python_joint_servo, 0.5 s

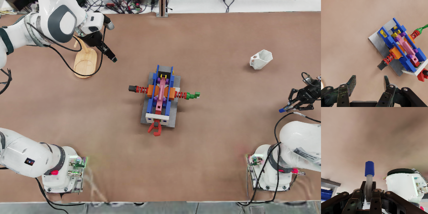R joints -36 3 -1 -146 15 102 3, 228 -616 135, -42 62 -66, -77 -63 -10, 13. L joints -24 -11 -2 -131 -24 125 35, 427 246 302, -4 -34 -94, -73 -63 26, 58. Camera -86 22 1039, 34 0 -94, -1 -100 0
right.servo_j([-0.632, 0.051, -0.011, -2.540, 0.264, 1.777, 0.045])
right.gripper.move(0.013)
left.servo_j([-0.427, -0.193, -0.029, -2.286, -0.416, 2.176, 0.608])
left.gripper.move(0.058)

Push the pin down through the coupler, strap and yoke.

right.servo_j([-0.504, -0.360, 0.043, -2.702, 0.406, 1.408, -0.414])
right.gripper.move(0.000)
left.servo_j([-0.569, -0.366, -0.137, -2.444, -0.362, 2.464, 1.045])
